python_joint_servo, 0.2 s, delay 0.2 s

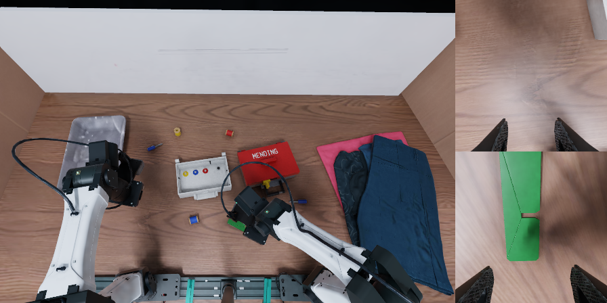R joints 44 84 45 -46 0 -21, 176 -84 56, 7 6 -100, 90 -44 3, 53. L joints 9 77 63 -67 2 21, 248 293 169, 17 1 -99, -18 -98 -4, 32. Camera 41 18 876, 45 -1 -89, 0 -100 1
right.servo_j([0.765, 1.469, 0.791, -0.806, -0.004, -0.360])
right.gripper.move(0.053)
left.servo_j([0.162, 1.348, 1.108, -1.172, 0.027, 0.366])
left.gripper.move(0.032)

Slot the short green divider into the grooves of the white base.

right.servo_j([0.795, 1.608, 0.789, -0.748, -0.003, -0.315])
